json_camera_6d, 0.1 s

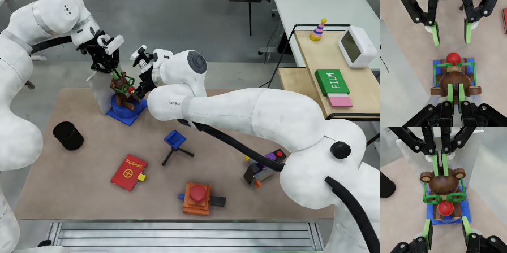R -197 -144 908, -64 8 76, 48 -73 48, 50. L -281 -197 908, 35 66 66, -48 73 -48, 9. Camera 879, 2 -53 -85
{"right": {"position": [-0.197, -0.144, 0.908], "rotation": [-0.598, -0.676, -0.430, 0.482, -0.732, 0.481], "gripper": 0.050}, "left": {"position": [-0.281, -0.197, 0.908], "rotation": [0.803, 0.151, -0.577, -0.482, 0.734, -0.478], "gripper": 0.009}}

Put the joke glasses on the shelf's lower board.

{"right": {"position": [-0.199, -0.144, 0.908], "rotation": [-0.600, -0.673, -0.431, 0.480, -0.735, 0.479], "gripper": 0.050}, "left": {"position": [-0.281, -0.197, 0.908], "rotation": [0.803, 0.151, -0.577, -0.482, 0.733, -0.479], "gripper": 0.000}}
